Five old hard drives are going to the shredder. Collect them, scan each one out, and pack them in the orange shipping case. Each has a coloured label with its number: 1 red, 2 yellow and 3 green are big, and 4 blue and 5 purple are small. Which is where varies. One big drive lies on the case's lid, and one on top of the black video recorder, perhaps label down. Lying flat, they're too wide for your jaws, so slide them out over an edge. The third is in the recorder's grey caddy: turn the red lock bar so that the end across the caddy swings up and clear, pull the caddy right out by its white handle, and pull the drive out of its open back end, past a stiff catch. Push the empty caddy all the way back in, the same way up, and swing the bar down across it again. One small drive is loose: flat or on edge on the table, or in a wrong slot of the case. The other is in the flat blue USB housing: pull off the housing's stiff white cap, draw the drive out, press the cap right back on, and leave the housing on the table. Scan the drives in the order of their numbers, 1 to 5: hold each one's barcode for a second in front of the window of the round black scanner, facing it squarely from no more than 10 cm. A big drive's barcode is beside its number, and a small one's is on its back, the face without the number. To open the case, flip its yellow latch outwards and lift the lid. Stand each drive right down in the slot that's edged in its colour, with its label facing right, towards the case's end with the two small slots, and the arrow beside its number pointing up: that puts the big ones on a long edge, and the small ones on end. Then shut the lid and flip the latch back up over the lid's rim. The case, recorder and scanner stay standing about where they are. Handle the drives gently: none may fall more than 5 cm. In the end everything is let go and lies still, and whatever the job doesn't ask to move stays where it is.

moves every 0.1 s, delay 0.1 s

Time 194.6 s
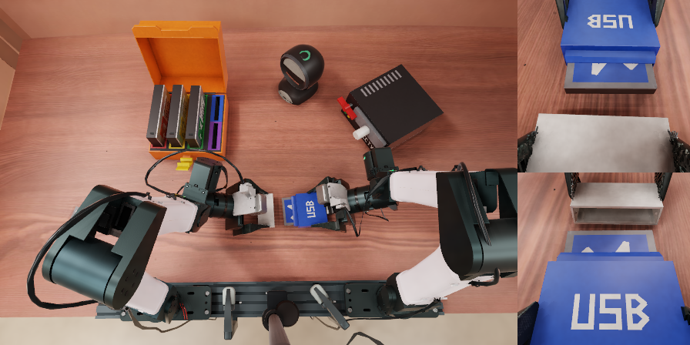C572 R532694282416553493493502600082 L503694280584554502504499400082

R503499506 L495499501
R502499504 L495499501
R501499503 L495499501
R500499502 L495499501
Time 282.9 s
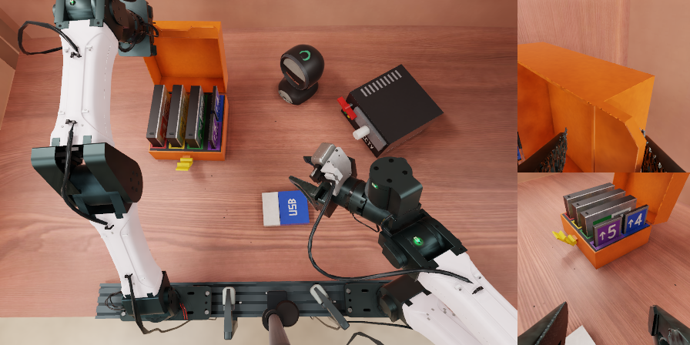C572 R519648292425539554559501581050 L437643370500581558502442581047

hold
hold
hold
L500502499
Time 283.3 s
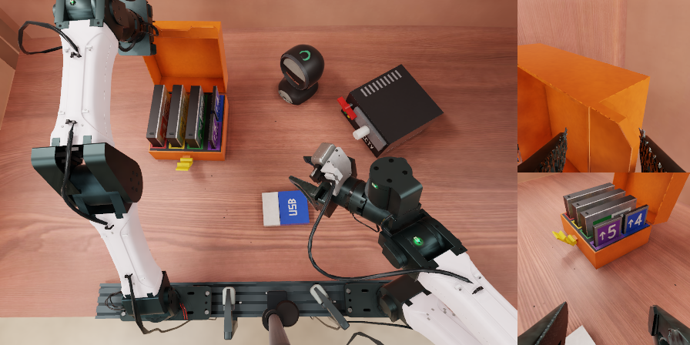C572 R519648292425539554559501581050 L437643371500581558502442581047

hold
hold
hold
L500498499
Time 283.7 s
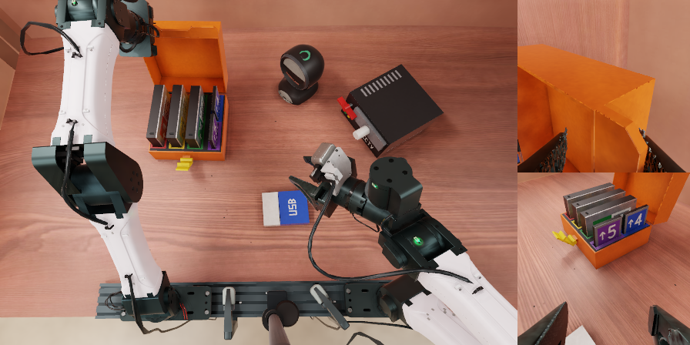C572 R519648292425539554559501581050 L437644370500582558502442582047

L500498499
L500497500
L500496500
L500496500
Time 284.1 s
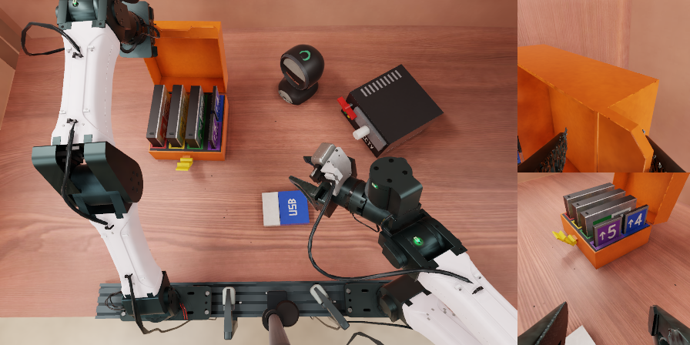C572 R519648292425539554559501581050 L437644370500582558502442582047

L500496500
L498489494502500500500
L497483488504500500500
L496481476505500500500
L494479466506500500500
L495485459505500499500
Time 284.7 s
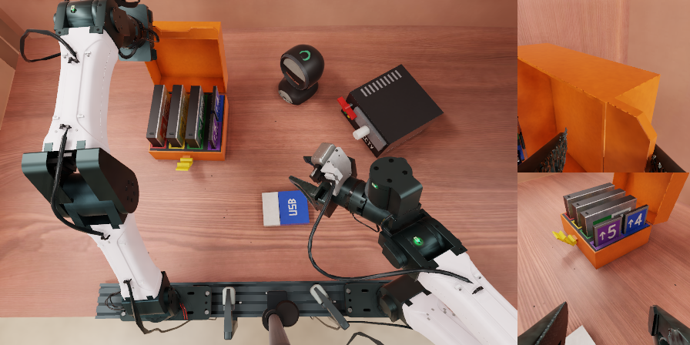C572 R519648292425539554559501581050 L437641365499579561502439579047

L496491457504500499500
L495500456503501499482
L494506455503501499482
L494509468500501499491
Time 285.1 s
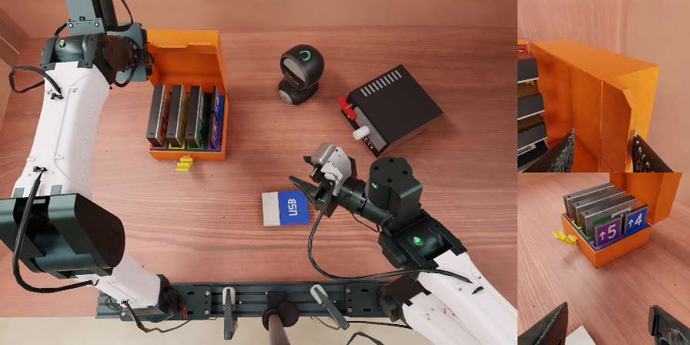C572 R519648292425539554559501581050 L438637351498574567502433574030

L494516469500501499500
L494519467501502499500
L495519467
L496521468501502499500
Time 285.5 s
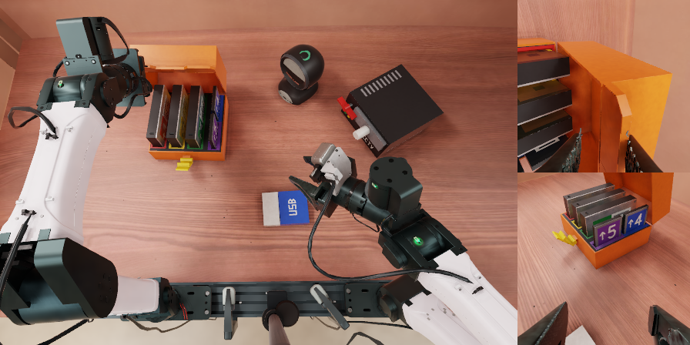C572 R519648292425539554559501581050 L437641340498573568501432573029

L497523468504502499500
L497522469502502499500
L497524471503503498500
L498526473505503499500
